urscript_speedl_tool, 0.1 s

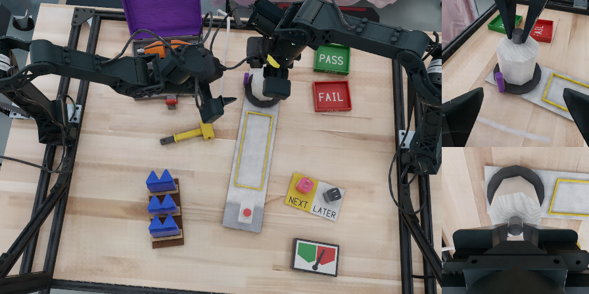R 124 852 423, -21 98 3, -11 0 -99, 19. L 19 848 389, 79 57 23, 28 0 -96, 79. Camera 964, 0 97 26, 100 0 0

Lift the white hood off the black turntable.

speedl(in_tool([-0.026, -0.001, -0.106, 0.01, -0.01, 0.04]), a=5) # right
rq_move(223) # right
speedl(in_tool([0.000, 0.000, 0.000, 0.00, 0.00, 0.00]), a=5) # left
rq_move(0) # left
